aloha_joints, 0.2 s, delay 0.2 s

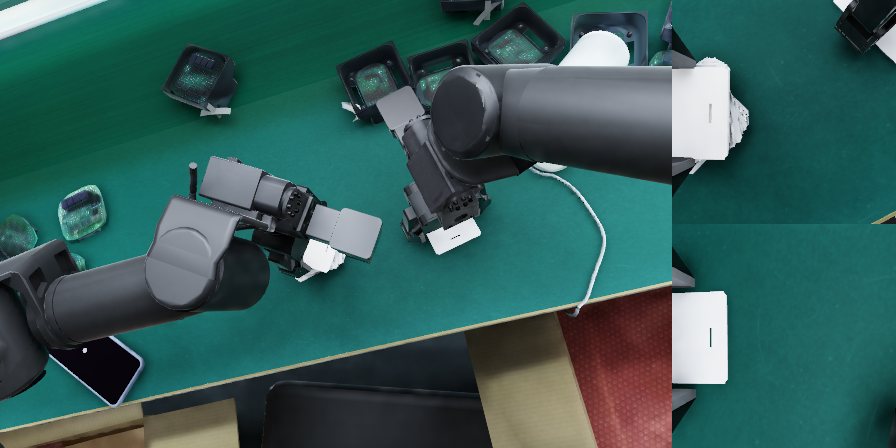R joints 97 -143 -63 -92 -128 44 -39, 368 -164 3, 0 1 -100, 46 -89 0, 75. L joints -36 21 -76 -106 -61 60 -98, 328 19 37, 0 0 -100, -96 28 0, 64. Camera 156 -200 730, 27 25 -93, 7 -97 -24
[-0.636, 0.362, -1.333, -1.853, -1.065, 1.046, -1.710, 0.60, 1.690, -2.489, -1.096, -1.608, -2.232, 0.762, -0.689, 0.70]

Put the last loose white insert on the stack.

[-0.636, 0.360, -1.333, -1.853, -1.065, 1.046, -1.710, 0.54, 1.686, -2.484, -1.099, -1.616, -2.241, 0.766, -0.698, 0.54]
